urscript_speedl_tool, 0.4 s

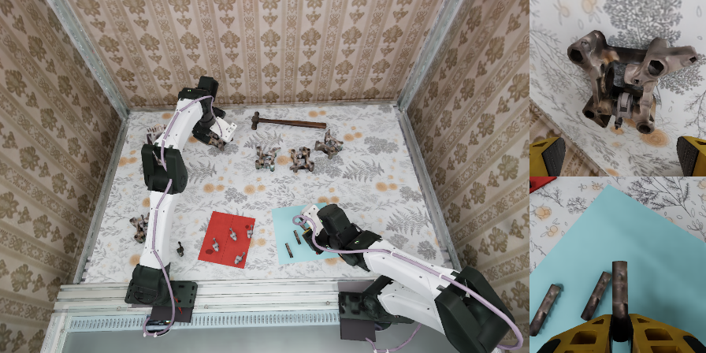R 113 886 340, -43 78 46, 73 0 68, 9. L -215 857 729, -2 95 32, -48 28 -83, 73. Camera 946, -2 85 52, 100 3 0

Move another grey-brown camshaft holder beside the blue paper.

speedl(in_tool([0.000, 0.000, 0.000, 0.00, 0.00, 0.00]), a=5) # right
rq_move(255) # right
speedl(in_tool([0.000, 0.001, 0.000, 0.01, 0.00, 0.01]), a=5) # left
rq_move(53) # left
